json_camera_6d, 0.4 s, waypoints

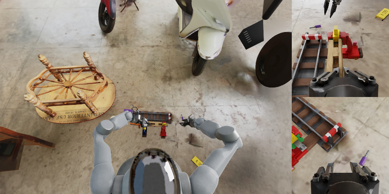R 350 248 1488, -31 11 95, 77 -55 31, 41. L 46 275 1467, 72 36 60, -6 88 -47, 11. Camera 1541, -1 -47 -88
{"right": {"position": [0.350, 0.248, 1.488], "rotation": [-0.554, -0.828, -0.089, 0.773, -0.551, 0.314], "gripper": 0.041}, "left": {"position": [0.046, 0.275, 1.467], "rotation": [0.695, -0.299, -0.654, -0.059, 0.883, -0.466], "gripper": 0.011}}

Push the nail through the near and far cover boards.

{"right": {"position": [0.385, 0.246, 1.523], "rotation": [-0.180, -0.982, 0.065, 0.980, -0.173, 0.095], "gripper": 0.040}, "left": {"position": [0.046, 0.275, 1.467], "rotation": [0.695, -0.299, -0.654, -0.059, 0.883, -0.467], "gripper": 0.000}}
